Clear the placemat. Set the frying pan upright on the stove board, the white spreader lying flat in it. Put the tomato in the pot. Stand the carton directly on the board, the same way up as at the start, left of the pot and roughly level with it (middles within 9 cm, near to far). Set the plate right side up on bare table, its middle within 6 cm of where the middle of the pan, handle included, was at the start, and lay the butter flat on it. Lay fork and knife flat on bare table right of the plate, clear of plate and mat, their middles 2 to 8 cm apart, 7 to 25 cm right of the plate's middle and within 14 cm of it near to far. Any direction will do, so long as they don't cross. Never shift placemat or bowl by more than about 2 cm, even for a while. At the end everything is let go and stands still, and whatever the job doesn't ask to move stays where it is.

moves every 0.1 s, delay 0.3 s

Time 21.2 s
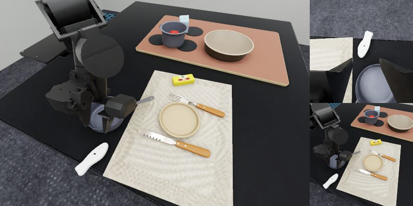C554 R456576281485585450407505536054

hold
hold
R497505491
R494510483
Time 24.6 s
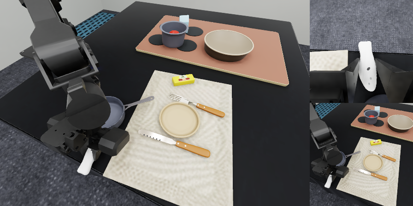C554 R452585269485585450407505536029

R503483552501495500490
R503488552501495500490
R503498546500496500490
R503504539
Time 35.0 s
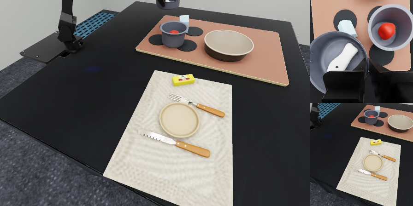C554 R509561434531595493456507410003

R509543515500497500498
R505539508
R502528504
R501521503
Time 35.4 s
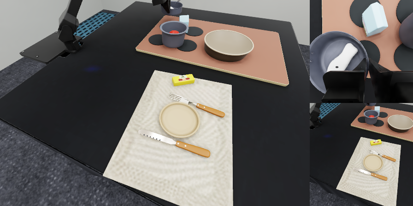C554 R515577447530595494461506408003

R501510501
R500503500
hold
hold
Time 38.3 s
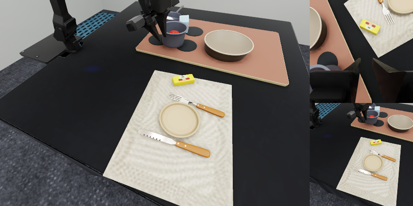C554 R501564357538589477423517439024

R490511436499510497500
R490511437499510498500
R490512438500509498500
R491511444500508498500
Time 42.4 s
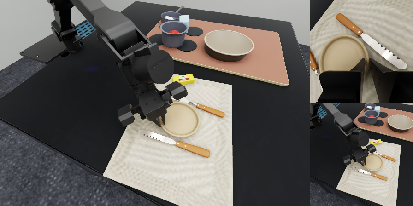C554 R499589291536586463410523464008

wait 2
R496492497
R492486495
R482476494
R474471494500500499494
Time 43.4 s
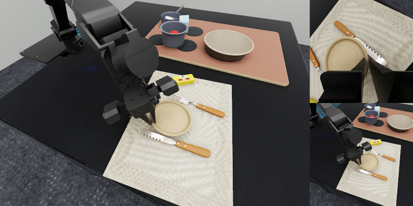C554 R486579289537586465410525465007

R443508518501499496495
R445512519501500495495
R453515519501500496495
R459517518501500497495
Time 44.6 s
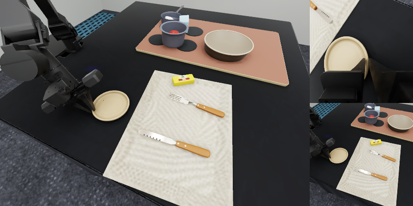C554 R444590304546583468413536466007

R500499500500500500515
R500499500500499500515
R500490499499500500513
R499482499
R509474504499495501500
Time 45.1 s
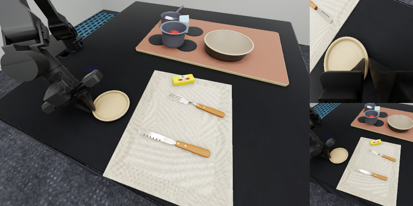C554 R444590305546583469413535466025

R518470509499490502500
R532471515498482504500
R539475519497478505500
R543482521496475506500
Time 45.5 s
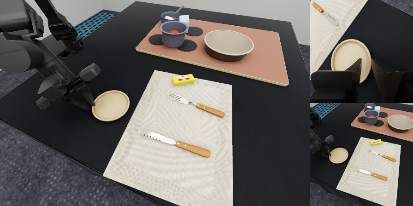C554 R447582306547583471415534460020

R542487521495475506500
R541490519495475505500
R539492519494475505500
R539493518494475504500
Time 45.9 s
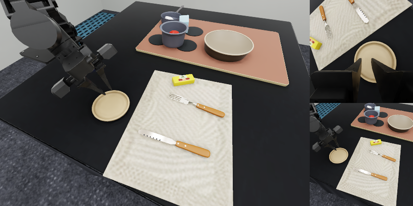C554 R465573315549586484434524429020

R539494518494475504500
R540496519493475503500
R540497520493475502500
R542498520493475502500
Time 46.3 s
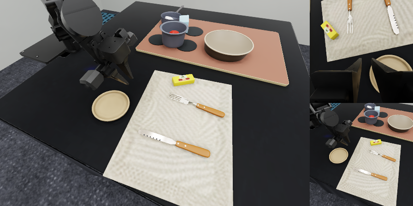C554 R481571322548588494461515409020

R543500520493474502500
R542502520494477501500
R540504519494479500500
R532508515495484499500
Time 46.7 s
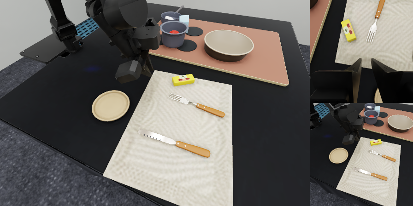C554 R498571330547588503495505400020

R525511512496487499500
R512507506498493500500
R505501502
hold
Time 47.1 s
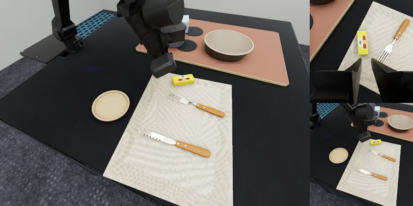C554 R509575335546588507515500401020

hold
hold
hold
hold
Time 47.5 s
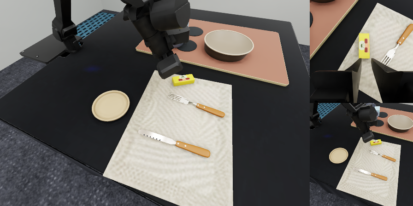C554 R510575336546589508518499402020

R508505502500500500535
R516512503500500500535
R522519504500500500521
R523523503
R519523503
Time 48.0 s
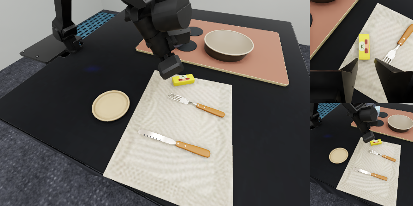C554 R513577337546589508518500402055

R514522502
R508518501
R504515499
R501509500
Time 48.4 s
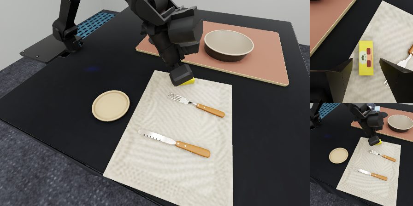C554 R520587338546589508518500402054

R500503500
hold
hold
hold
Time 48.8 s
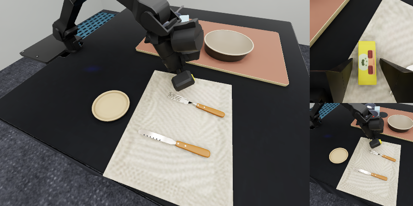C554 R521591338546589508518500402054

hold
R500500499500500500460
R500501499500500500460
R500499500500500500461
R500500500500500500472
R500500500500500500472
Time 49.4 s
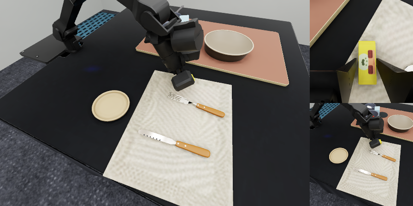C554 R521591338546589508518500402029

R500500500500500500472
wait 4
R497492499
R493484497
R481479491500502500490
R471478487500504499490
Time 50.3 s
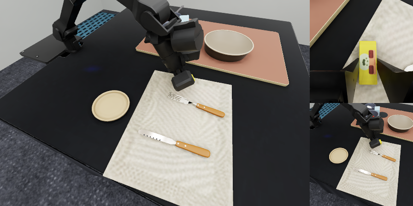C554 R521590338545589508518500402029

R458482481500508500490
R449485478500511500490
R445489477500512500490
R443493475500514500490
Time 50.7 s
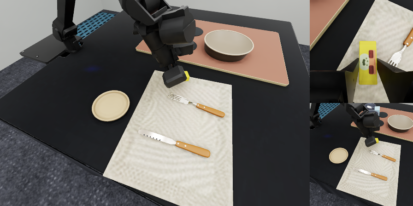C554 R510582333546589506512500401029

R443496475500514500490
R442497475500514500490
R444501476500513501490
R446503477500512501490
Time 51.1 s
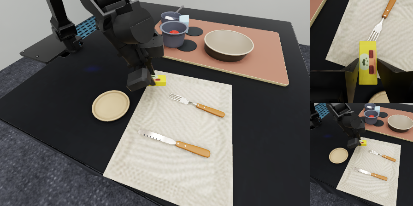C554 R488578323546589497493500400029

R453506481500509500490
R459507484500506500490
R471510487
R480514491
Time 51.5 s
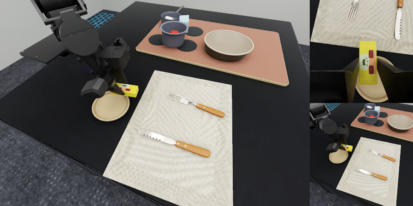C554 R466578314544589489476500403029

R491509496
R497503499
hold
hold
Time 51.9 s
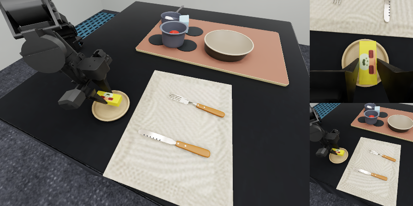C554 R457583310544589488474500403029

R501507500
R502515501499500499490
R501518502
R501516501
R500508500
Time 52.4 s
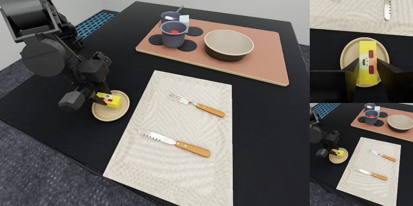C554 R457585311545589488475499403029

R500503500
hold
hold
R500499500500500500516
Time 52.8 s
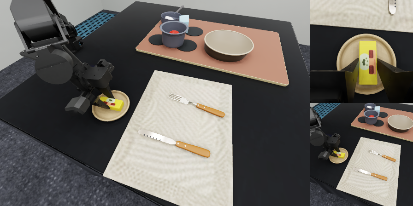C554 R458589311545588488475499403029

R500499500500500500516
R501491499500500500516
R503481498
R512473491499501497500
R521470484498502494500
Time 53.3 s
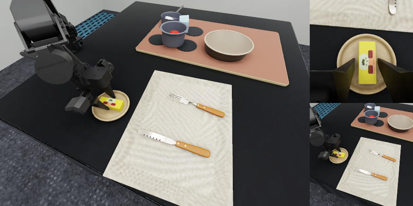C554 R458587311545588488475499403044

R536476473495503488500
R546485466494504484500
R551495462493504482500
R551500461492505482500
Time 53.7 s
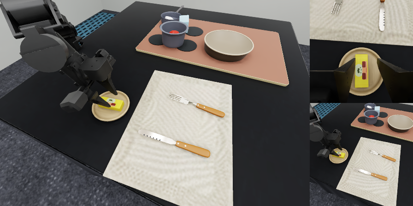C554 R466578304552584483472498404044

R546506466493504484500
R541508469494504486500
R533507476496503490500
R527507480496502493500
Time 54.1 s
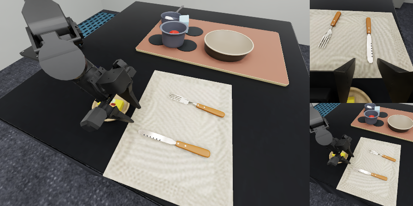C554 R488579288570566471464496407044

R514504489498501496500
R504501496
hold
hold
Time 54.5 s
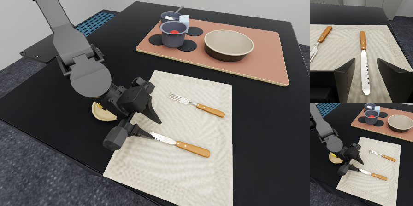C554 R497582282574558466462495408044

hold
hold
R511497496501499500495
R522495492501498499495
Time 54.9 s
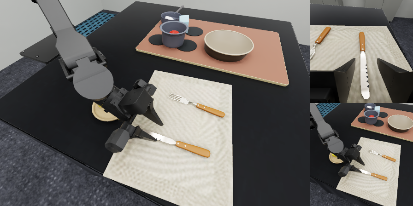C554 R497582281574558466462496408043

R533497489501497497500
R538503488502497497500
R531514490502498498500
R522521492
R511522495
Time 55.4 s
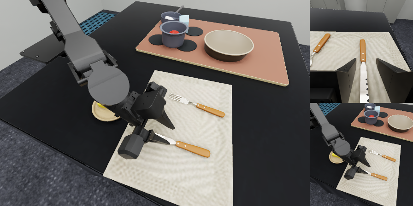C554 R510582277577556470465499406038

R505518498
R501510500
R500504500
hold
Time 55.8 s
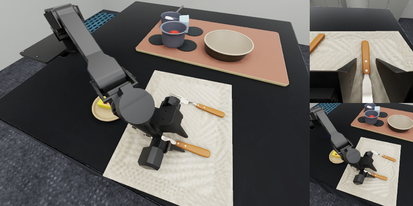C554 R514589276577556471465499406038

hold
hold
R500499500500499500463
R500499500500499500463
R500499499500500500477
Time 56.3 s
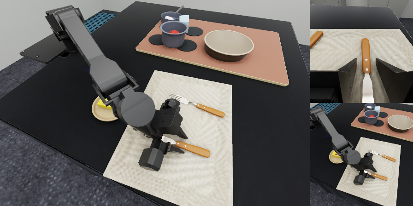C554 R514590276577556471465499406038

R500501500500500500487
R500500500500500499487
R499500500500500500487
hold
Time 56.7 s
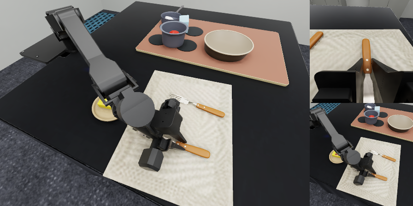C554 R514590275578556471466500406015

hold
hold
hold
hold
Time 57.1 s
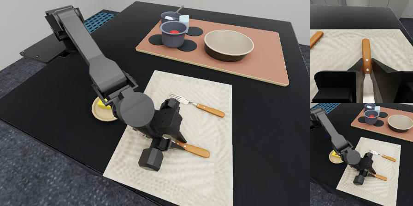C554 R514590275578556471466500406015

R497493501
R493485501
R481480503500502500490
R470478505500504500490
R457482509501508500490
R449484510501510500490
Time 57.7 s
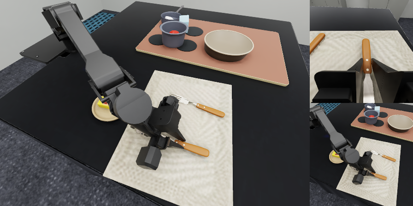C554 R511585276577556471465500406015

R442488511500512500490
R440492510500513500490
R439497511500514500490
R439500511500515500490
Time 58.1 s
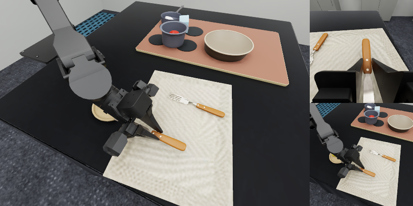C554 R491578280573557461453500412015

R440505511500514500490
R441510511500513500490
R448515510500511500490
R454519508500509500490
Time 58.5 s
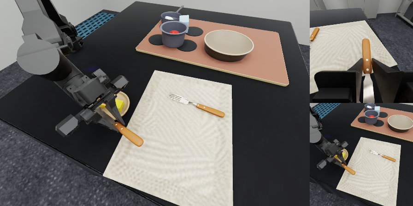C554 R464577284562556446435499424015

R468523506500506500490
R478525505500503500490
R489522502
R495518501
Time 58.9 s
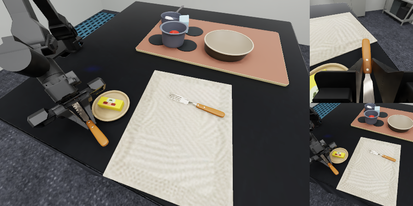C554 R448584287556556439427499432015

R499510501
R500503501
hold
hold
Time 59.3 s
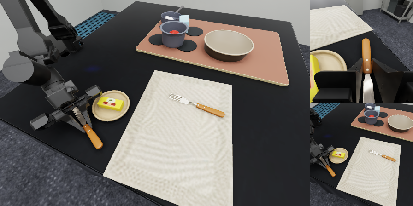C554 R445591288555556439426499433015

R500500500500500500514
R500499500500500500514
R502491500500500500513
R504484501
R514477505500499500500
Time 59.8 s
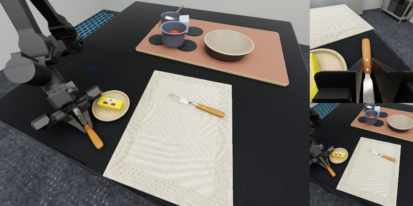C554 R445591288556556439426499433031

R523476508501498500500
R537477513501496501500
R546481516502494501500
R553488519502493502500
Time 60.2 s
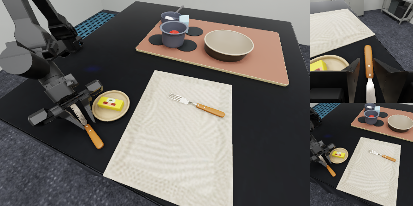C554 R450583290556557440427499431027

R555491519502493502500
R556495520502492502500
R557498521503492502500
R556500521503492502500
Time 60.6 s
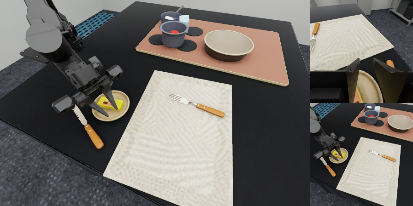C554 R473577298561560448435499424027

R556501520502492503500
R555503519502493503500
R554504519502493502500
R547505517502494502500
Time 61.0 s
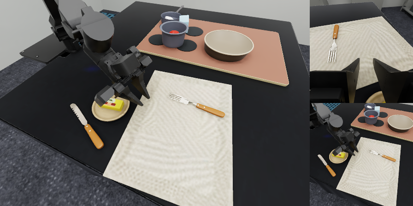C554 R493577305564563456443500418027

R542505515501495502500
R534503512500497501500
R528504510501497501500
R515503506
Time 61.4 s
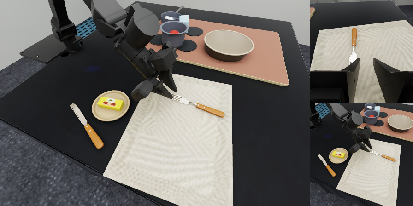C554 R512579312565566463451500413027

R505501501
hold
hold
hold
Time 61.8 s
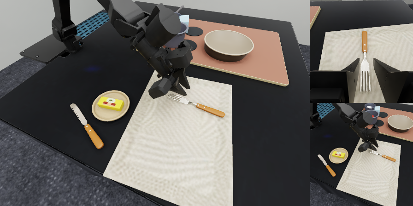C554 R519580314565567465453500412027

hold
R509501495500501500512
R518504491500501500512
R525507487499500500505
R528510485
R524514487
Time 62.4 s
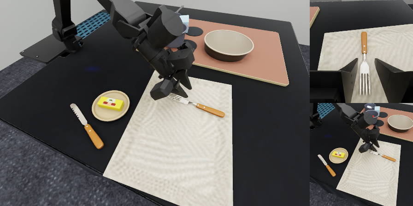C554 R523581313565567465453500412041

R519517490
R511516494
R505514497
R502509500
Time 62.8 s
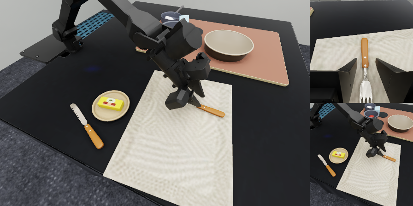C554 R532587307565567465453500412038

hold
hold
hold
hold
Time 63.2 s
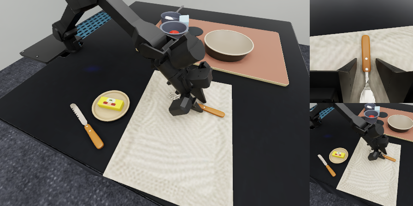C554 R534591307565567465453500412038

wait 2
R500500500500500499463
R500500500500500499463
R500500500500500500478
R499499500500500500487
R500499500500500500487
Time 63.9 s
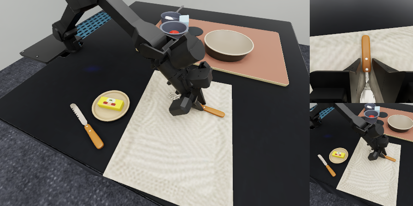C554 R534591307565567465453500412015

R500500500501500500487
hold
hold
hold
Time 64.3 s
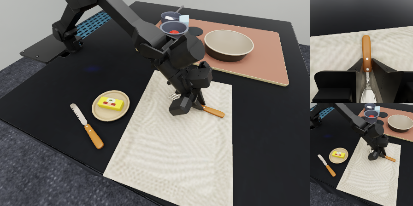C554 R534591307565567465453500412015

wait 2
R495492499
R490484498
R475481496500501500490
R463481493499503500490
